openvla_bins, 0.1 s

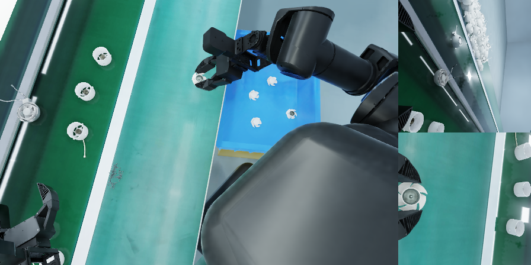R 4 -162 748, -64 16 75, 2 -97 23, 38. L -440 142 619, -49 -74 46, 86 -49 12, 94. Camera 766, 0 -22 -98

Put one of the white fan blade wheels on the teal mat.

112 132 133 130 130 122 73 128 128 128 128 128 128 255
